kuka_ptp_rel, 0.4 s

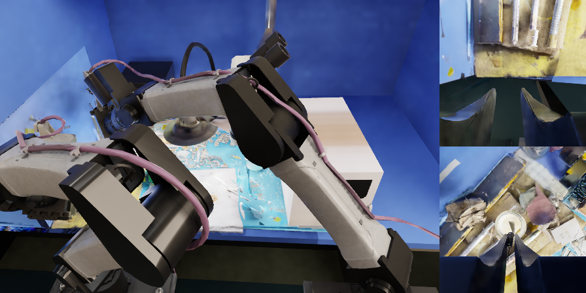R joints 61 137 115 -16 9 16, 317 319 92, 51 61 -61, 70 -70 -12, 8. L joints 67 44 26 -45 35 58, 133 359 74, 67 13 -73, 6 -99 -12, 28. Camera -246 -7 557, 77 9 -63, 8 -100 -4

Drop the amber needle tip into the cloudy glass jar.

R: PTP_REL {A1 -0.62, A2 4.32, A3 4.77, A4 -1.97, A5 -1.79, A6 -0.91}
R: GRIP(0.0)
L: PTP_REL {A1 -0.19, A2 -0.02, A3 0.10, A4 -0.17, A5 -0.37, A6 -0.36}
L: GRIP(27.7)
